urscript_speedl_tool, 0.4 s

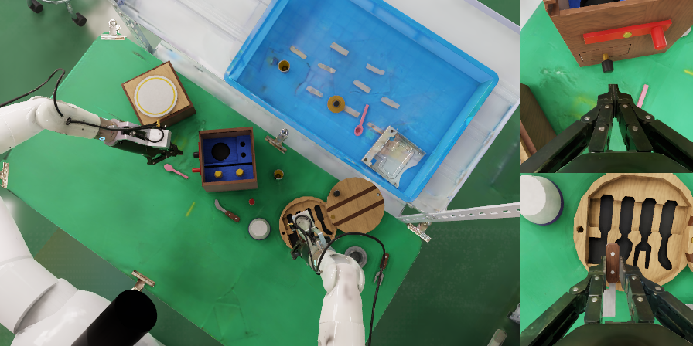R 127 1478 45, -11 97 22, 92 1 39, 16. L -239 1459 300, 59 81 -6, -9 0 -100, 0. Camera 1539, 0 99 16, 100 0 0

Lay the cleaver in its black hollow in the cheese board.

speedl(in_tool([0.096, -0.012, 0.026, -0.07, 0.03, 0.19]), a=5) # right
rq_move(254) # right
speedl(in_tool([0.000, 0.000, 0.000, 0.00, 0.00, 0.00]), a=5) # left
rq_move(255) # left
